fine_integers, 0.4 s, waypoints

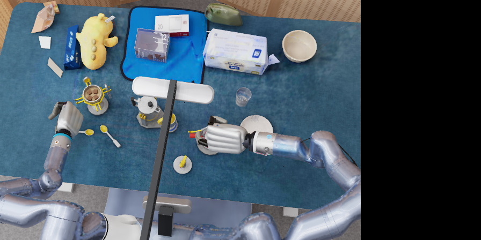R 318 -116 273, 36 7 -93, -21 98 0, 101, tips -21 69 139, -27 162 136, -27 82 75, -44 82 67, -61 88 57. L 355 398 80, -1 25 -97, 93 -35 -10, 33, tips 33 93 116, 58 126 135, 54 83 87, 90 89 99, 80 91 59. Camera -82 -48 1505, 32 3 -95, 11 -99 0
31843,-11643,27271,-2894,27519,492,10078,-2144,6897,13862,-2693,16197,13645,-2704,8173,7456,-4411,8244,6748,-6053,8794,5667,35523,39821,8003,-24106,-16465,-1919,3291,3276,9257,11557,5841,12639,13458,5425,8283,8675,9008,8908,9943,8031,9080,5890

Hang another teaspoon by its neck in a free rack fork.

31843,-11636,27280,-2889,27519,483,10420,-2143,6921,13855,-2699,16173,13651,-2703,8174,7453,-4411,8244,6747,-6053,8794,5667,34663,39373,5724,-22262,-22700,795,3063,3276,9257,11558,5841,12639,13458,5417,8281,8666,9008,8907,9943,8027,9078,5886
